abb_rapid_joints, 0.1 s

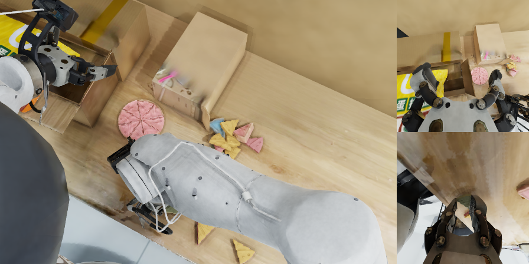R joints 3 -85 -33 -89 5 19 57, 311 7 31, 0 0 -100, 92 -39 0, 29. L joints 88 -59 -82 -126 63 17 -56, 465 253 215, 82 -10 -56, -12 -99 0, 120. Camera 154 -152 965, 33 18 -93, 48 -88 0
T_ROB_R: MoveAbsJ [2.8,-84.6,-33.0,-89.0,5.1,18.6,57.4], vmax, fine, tool0;
T_ROB_R: g_MoveTo 29.2;
T_ROB_L: MoveAbsJ [87.7,-59.3,-82.4,-126.2,63.2,16.8,-55.6], vmax, fine, tool0;
T_ROB_L: g_MoveTo 120.2;

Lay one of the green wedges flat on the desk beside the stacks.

T_ROB_R: MoveAbsJ [1.1,-84.7,-31.5,-88.3,7.7,25.4,57.2], vmax, fine, tool0;
T_ROB_R: g_MoveTo 18.4;
